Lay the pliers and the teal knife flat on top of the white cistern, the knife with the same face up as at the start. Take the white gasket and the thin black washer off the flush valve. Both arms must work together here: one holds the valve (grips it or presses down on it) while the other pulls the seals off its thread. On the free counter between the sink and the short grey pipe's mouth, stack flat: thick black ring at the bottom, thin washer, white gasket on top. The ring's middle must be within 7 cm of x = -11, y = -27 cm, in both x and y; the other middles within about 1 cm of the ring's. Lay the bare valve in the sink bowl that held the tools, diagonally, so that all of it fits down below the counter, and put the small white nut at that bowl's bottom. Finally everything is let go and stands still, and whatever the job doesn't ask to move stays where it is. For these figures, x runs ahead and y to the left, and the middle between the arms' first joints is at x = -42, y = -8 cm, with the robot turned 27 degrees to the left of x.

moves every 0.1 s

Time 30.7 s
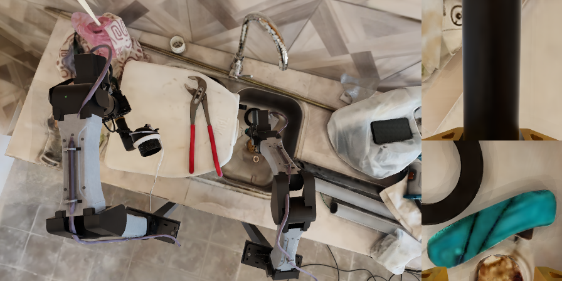C582 R554738291517595525584500446046 L427662294480596518589510544027

R507497539503508499500
R507497526502507498500
R506499517501506498500
R505500509501504498500
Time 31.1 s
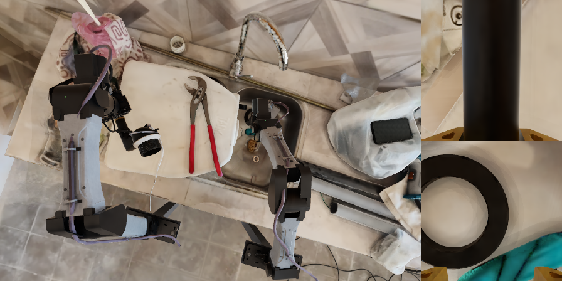C582 R554738299518595526582500442046 L427662294480596518589510544027

R504500504501504498500
R504500501501503498500
R505500501501503498500
R504500501500503498500
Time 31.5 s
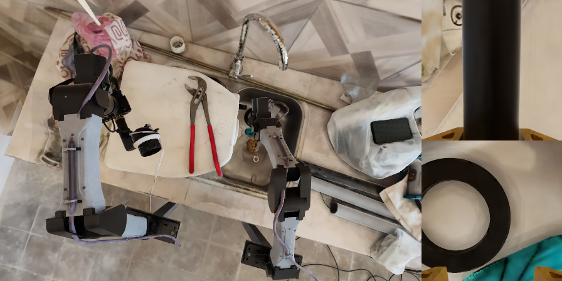C582 R554738300518595526581500442046 L427662294480596518589510544027

R504500501500503498500
R504500501
R502500500
hold
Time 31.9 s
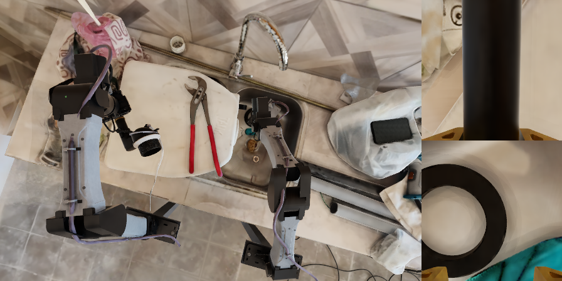C582 R555738300520595526580499440046 L427662294480596518589510544027

hold
hold
hold
R503511503
R506519505
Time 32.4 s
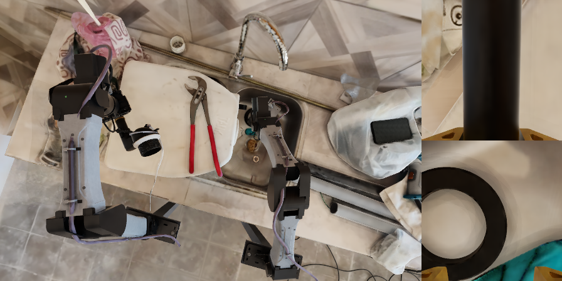C582 R556739301520595525580499439046 L427662294480596518589510544027

R508525505
R507522505
R504515507
R501509509502498501500
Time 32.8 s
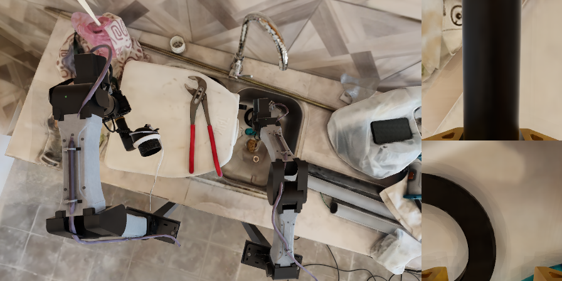C582 R558747301521595523578498438046 L427662294480596518589510544027

R500506509503497501500
R500507507502497501500
R500507505
R500508505
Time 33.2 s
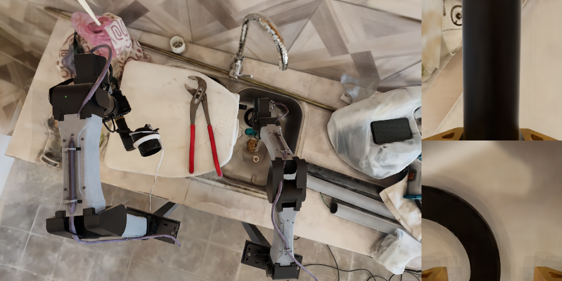C582 R559749302521595524579498438046 L427662294480596518589510544027

R500508506
R499505505
R498502504
R498500504
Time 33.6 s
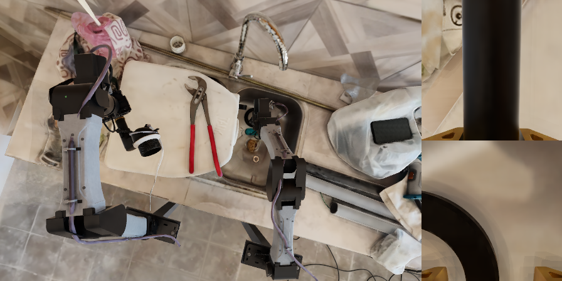C582 R560751302521595524579498438046 L427662294480596518589510544027

R498500504
R498500504
R497500503
R498500501
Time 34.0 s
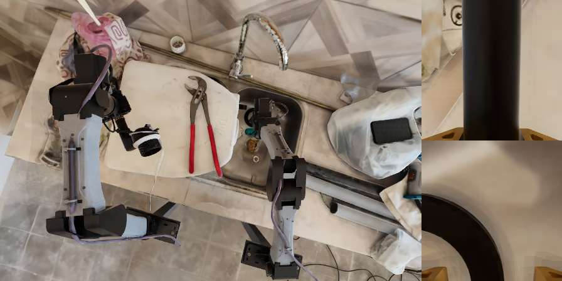C582 R559751303520595525580499439046 L427662294480596518589510544027

R498500501
hold
hold
hold
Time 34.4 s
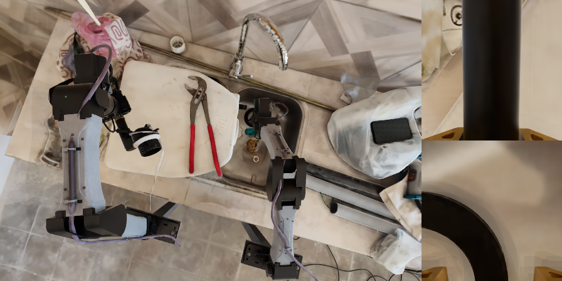C582 R559751303519595526580500440046 L427662294480596518589510544027

R500500500500500499460
R500500500500500499460
R500500500500500499478
R500501499500500499485
